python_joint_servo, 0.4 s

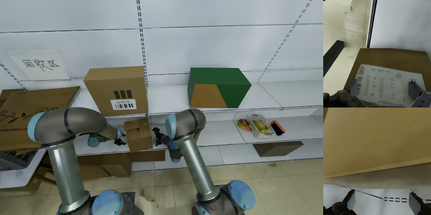R joints 110 -28 117 -235 -74 96, 535 108 117, 65 54 -54, 58 11 81, 88. L joints 100 -49 117 -150 -130 90, 494 355 116, 1 -64 -77, 97 18 -14, 87. Camera -90 67 1123, 69 -4 -72, -7 -100 -1
right.servo_j([1.911, -0.483, 2.050, -4.110, -1.283, 1.671])
right.gripper.move(0.088)
left.servo_j([1.747, -0.858, 2.037, -2.617, -2.260, 1.576])
left.gripper.move(0.087)

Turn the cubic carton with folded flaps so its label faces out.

right.servo_j([1.922, -0.479, 2.038, -4.101, -1.292, 1.679])
left.servo_j([1.733, -0.860, 2.048, -2.648, -2.254, 1.556])
